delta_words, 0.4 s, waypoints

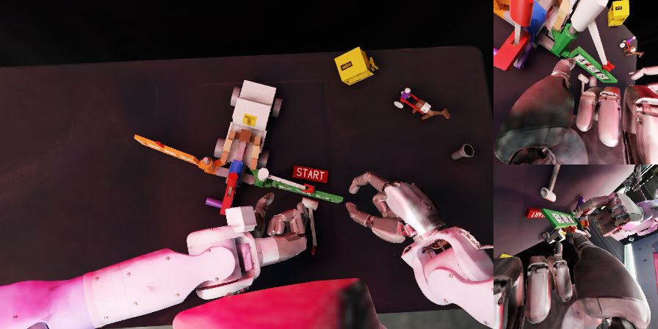R 201 818 106, -72 66 21, -27 2 -96, 18, tips -49 -75 197, -45 -100 196, -28 -75 101, -8 -76 93, 11 -84 84. L 77 848 103, 25 42 87, 95 7 -30, 48, tips -53 66 198, -51 125 197, -28 79 97, -7 80 91, 12 87 82. Camera 946, 0 98 20, 100 0 0

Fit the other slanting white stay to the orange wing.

R right 0 tipaway 0 open 2t500499500 L right 28 down 25 near 4 tipnear 4 ccw 1 tipright 2 open 3t500501500i500500500m500500500r500500500
